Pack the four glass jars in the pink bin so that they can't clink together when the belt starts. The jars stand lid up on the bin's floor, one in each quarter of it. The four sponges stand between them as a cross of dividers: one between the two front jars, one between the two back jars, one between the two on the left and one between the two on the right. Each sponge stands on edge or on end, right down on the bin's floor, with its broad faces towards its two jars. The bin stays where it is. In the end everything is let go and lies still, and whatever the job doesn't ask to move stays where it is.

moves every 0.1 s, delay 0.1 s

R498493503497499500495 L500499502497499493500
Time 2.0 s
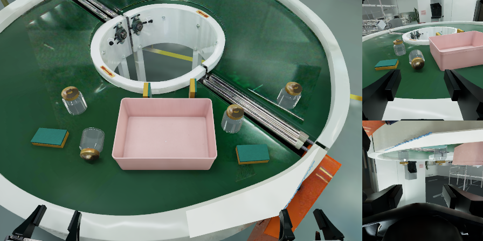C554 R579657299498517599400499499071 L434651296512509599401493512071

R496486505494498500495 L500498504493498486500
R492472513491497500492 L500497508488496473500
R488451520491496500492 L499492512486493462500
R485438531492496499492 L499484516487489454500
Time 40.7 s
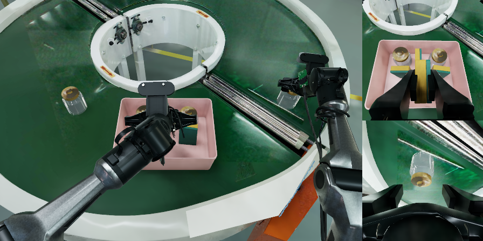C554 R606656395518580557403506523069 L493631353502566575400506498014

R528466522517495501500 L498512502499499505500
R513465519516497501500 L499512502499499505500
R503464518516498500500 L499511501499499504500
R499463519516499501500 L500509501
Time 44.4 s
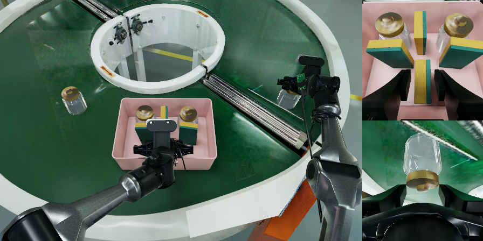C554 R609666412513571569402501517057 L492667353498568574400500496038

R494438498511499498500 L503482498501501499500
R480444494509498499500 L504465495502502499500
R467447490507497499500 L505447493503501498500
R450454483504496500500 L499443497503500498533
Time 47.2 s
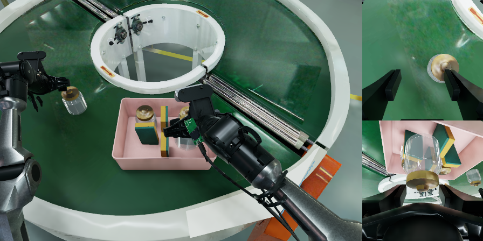C554 R510636349477572566405498469057 L396657396487583554402497482070

R502503506502500497500 L508471510511502497500
R502502506 L506473509510502498500
R502503504 L503478507508501499500
R501503503 L501486503504500500500
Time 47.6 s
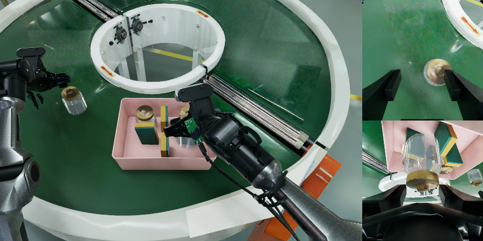C554 R510635350478571567405500469057 L398653398490580559401500484070

R500504502 L499493502
R500504502 L499497500
R500503501 L500504499
R500502501 L500509498
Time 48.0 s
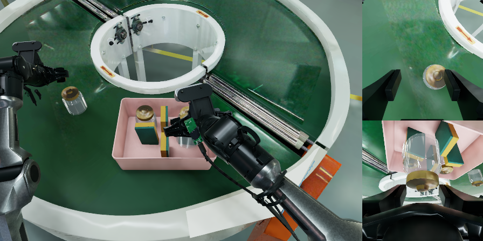C554 R510636350479571567405501469057 L398648399490577563401500484070

L500508498
L500507499
L500506499
L500504500
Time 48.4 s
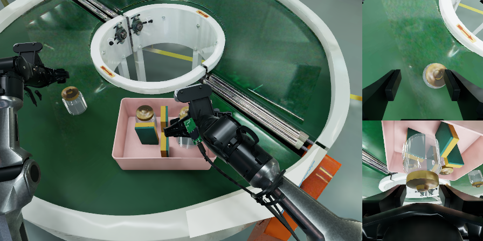C554 R510636350479571567405501469057 L398650398490578561401501484070

hold
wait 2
R500512502 L508508502500500500500
R500524503 L515517503499500499500
R500547503 L522527505498501499500
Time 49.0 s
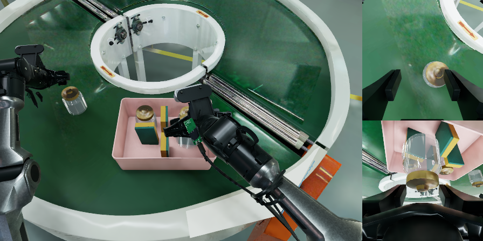C554 R510637350479571567405501469057 L399653398490579560401500484070

R500563502499500500500 L526529508499501499500
R500564501 L521523508
R500558499498500500500 L514518508
R499542499 L506511507502500500500
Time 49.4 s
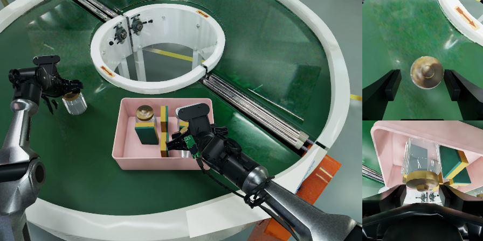C554 R511656351480572567405502469057 L405663400492581558401501485070

R498530498 L503512505
R498520498 L502506505
R498516497 L502503504
R499511496 L502501503501500500495
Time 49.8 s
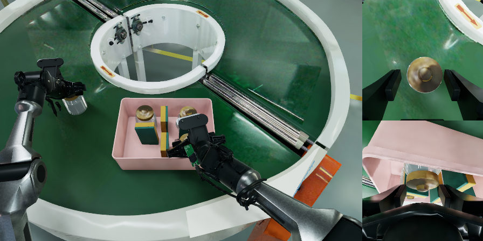C554 R511665352479571567405501469057 L406667400492581558401501485070

R499508496 L502499503501500500495
R500506495 L502498503501500500492
R501505495 L502498502501500500492
R501505495 L502497501501499500492
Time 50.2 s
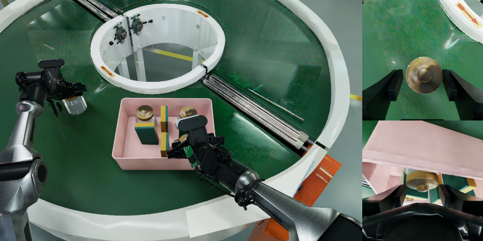C554 R511666352479571567405501469057 L406668401492581558401501485062

R501505495 L501498501501499500492
R501504495499500499514 L501486502502500501492
R501504496499500499514 L501475503504500501492
R501504496499500499509 L514461496504502501495
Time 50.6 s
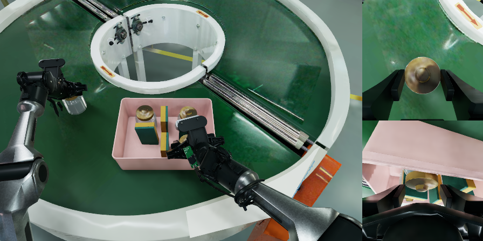C554 R510667351479571567405501469068 L406667401492581558401501485057

R502502498 L526450489504504500506
R503493498 L544443478503508500500
R503484498 L556439470503510500500
R513473495501500500500 L564445462502511500500
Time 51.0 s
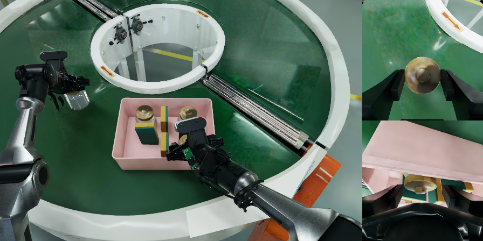C554 R510667351479572567405501469069 L415655398494580560401500489057

R521465493501499501500 L567454457501512499500
R538462489502498501500 L567465453500513499500
R552466486502497501500 L566473451500513500500
R560472483503497501500 L567480449499514500500
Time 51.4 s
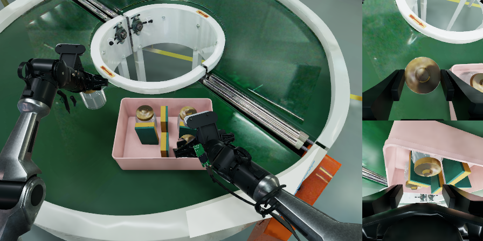C554 R517655348476569568406500467069 L436640385502579561400500503057

R561474483504497501500 L568484448499515499500
R552478486505498502500 L567489447500516500500
R542480489506499502500 L565494445499516500500
R529487493505499502500 L557498450499515500500
